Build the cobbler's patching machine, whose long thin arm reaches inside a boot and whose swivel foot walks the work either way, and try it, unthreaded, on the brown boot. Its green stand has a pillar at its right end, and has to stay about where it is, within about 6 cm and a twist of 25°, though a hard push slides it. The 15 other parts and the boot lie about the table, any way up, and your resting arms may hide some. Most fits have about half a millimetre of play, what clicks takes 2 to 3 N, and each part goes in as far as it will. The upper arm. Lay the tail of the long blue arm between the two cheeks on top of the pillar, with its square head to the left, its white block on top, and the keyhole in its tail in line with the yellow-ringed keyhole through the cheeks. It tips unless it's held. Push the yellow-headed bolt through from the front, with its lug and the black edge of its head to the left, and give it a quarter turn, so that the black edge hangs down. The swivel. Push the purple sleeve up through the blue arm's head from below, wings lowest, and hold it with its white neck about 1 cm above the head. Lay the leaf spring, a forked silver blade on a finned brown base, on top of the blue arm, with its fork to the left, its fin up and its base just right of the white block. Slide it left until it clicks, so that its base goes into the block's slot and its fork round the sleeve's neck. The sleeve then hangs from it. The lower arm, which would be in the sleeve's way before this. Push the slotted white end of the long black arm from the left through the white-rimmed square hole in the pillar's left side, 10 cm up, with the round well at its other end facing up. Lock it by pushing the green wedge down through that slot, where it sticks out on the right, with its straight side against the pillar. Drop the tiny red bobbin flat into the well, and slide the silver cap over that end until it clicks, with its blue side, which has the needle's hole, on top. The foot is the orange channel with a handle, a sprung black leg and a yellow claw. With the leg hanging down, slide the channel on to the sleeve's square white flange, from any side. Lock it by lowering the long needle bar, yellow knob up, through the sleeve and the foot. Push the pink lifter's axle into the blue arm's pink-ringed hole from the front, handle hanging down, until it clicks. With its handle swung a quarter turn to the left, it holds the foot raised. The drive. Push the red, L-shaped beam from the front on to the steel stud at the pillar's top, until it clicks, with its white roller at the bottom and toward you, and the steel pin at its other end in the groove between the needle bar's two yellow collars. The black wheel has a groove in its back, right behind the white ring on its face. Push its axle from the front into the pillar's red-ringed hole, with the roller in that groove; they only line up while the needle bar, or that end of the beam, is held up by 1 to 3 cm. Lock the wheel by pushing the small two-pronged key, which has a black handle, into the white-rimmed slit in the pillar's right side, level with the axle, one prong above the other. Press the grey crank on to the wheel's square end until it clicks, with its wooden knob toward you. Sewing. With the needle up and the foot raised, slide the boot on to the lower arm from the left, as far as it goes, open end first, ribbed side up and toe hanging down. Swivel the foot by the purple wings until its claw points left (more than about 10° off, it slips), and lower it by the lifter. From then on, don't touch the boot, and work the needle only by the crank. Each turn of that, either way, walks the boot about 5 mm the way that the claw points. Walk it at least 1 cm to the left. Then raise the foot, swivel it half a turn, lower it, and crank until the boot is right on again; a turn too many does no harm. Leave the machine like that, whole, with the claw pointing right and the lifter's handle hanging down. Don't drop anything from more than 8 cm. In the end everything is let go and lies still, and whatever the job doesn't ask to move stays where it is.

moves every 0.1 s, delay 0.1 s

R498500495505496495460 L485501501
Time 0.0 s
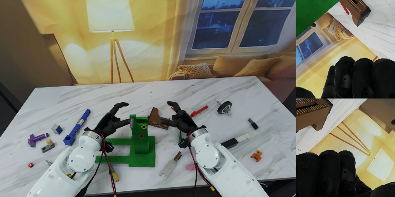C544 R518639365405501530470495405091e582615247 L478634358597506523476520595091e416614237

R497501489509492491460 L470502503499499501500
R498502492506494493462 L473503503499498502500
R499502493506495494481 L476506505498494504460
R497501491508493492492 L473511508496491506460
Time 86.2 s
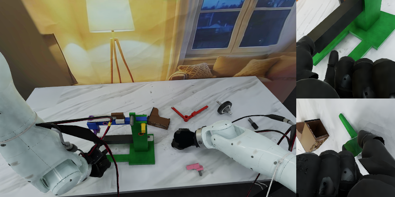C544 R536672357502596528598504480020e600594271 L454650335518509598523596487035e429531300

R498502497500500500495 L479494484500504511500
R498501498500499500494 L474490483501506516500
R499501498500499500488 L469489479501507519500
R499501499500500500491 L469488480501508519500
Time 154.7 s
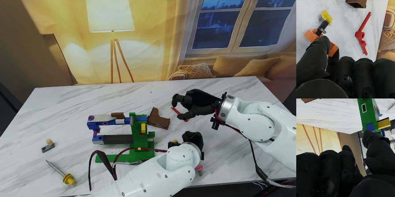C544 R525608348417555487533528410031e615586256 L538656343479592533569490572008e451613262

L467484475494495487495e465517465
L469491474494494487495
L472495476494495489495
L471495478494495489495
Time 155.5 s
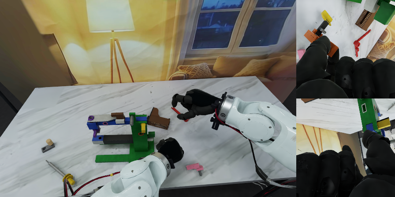C544 R525608348417555487533528410031e615586256 L517650326507598518555481582008e429618240

L468494491495495490495
L466494495495495490495e478494473
L464493497495495488495e477492473
L464494499495494490495
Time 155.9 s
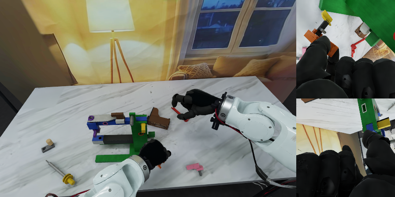C544 R525608348417555487533528410031e615586256 L504647321525596511545479587008e419615229

L464494502495494490495
L463492504495495489495
L461494505496495491495
L462493505496495491495
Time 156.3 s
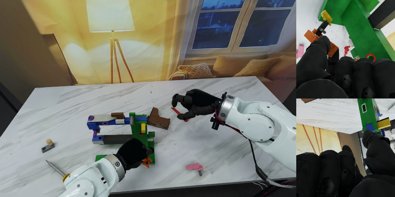C544 R525608348417555487533528410031e615586256 L490644321539592506536479591008e410611222

L462493504495495490495
L462493505495495490495
L462494505495495490495
L461494505495494490495
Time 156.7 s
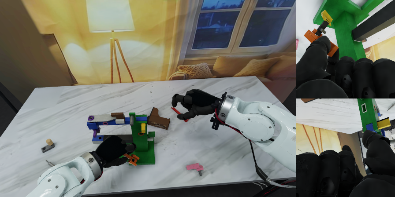C544 R525608348417555487533528410031e615586256 L478641322552585503528480594008e405606217

L462495505495494491495
L462495504495495491495
L461494504495495490495
L462495505495495491495
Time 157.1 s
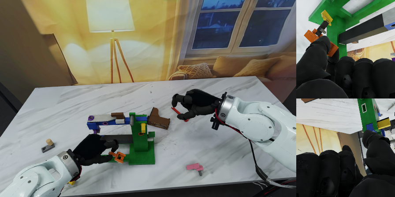C544 R525608348417555487533528410031e615586256 L465638323565576501518483597008e400602213

L462495505495495491495
L461494505495495490495
L463495504495495490495
L463495504495495490495
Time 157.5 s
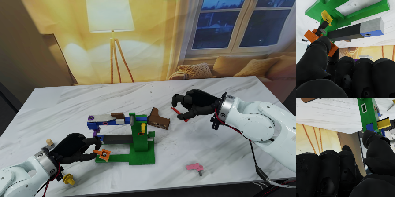C544 R525608348417555487533528410031e615586256 L449636324578563500509489599008e397598211

L462494505494495490495
L462494505495495491495
L463495506495495491495
L463495506494494490495
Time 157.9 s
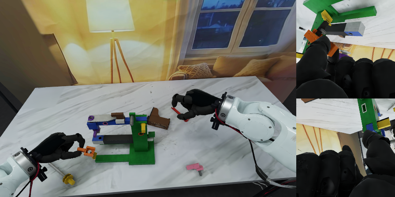C544 R525608348417555487533528410031e615586256 L435633324587549501501496600008e395596211

L466495506495495491495
L477496518495495490495
L485498531494494488495
L492498527496496491495e496503525
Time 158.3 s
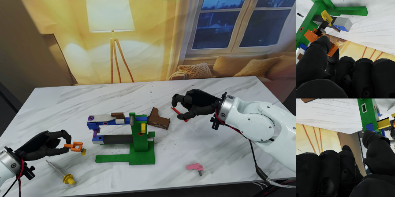C544 R525608348417555487533528410031e615586256 L426632329593536504494503600008e393595214

L502499524498498495495e499504522
L509501523498499496495
L511500523499499496495
L509500519499499497495
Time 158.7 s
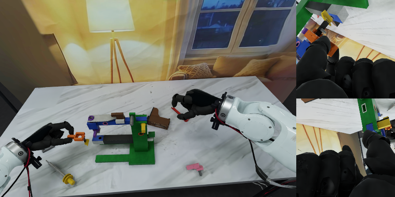C544 R525608348417555487533528410031e615586256 L426632338596529506491508599008e393597222

L507499515500499497495
L505499510
L503502507
L502504505500500499495
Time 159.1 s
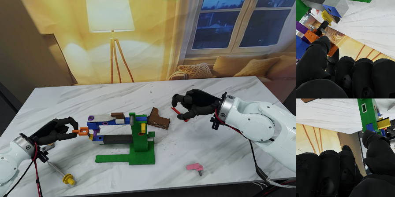C544 R525608348417555487533528410031e615586256 L428632343596526507490508599008e395600227

L502506505
L503506504
L503505504500499499495
L502505504
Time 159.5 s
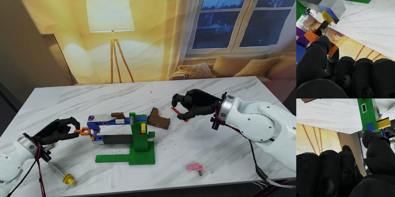C544 R525608348417555487533528410031e615586256 L429635345597524508490509599008e396601229

L501503503
L501500502
hold
hold
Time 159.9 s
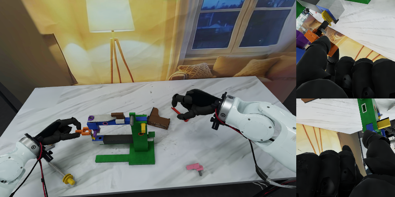C544 R525608348417555487533528410031e615586256 L429636346597524508490509599008e397602230

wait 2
L504501500499500499495
L507502500498501499495
L509502500
L506500500499500499495
L506500500
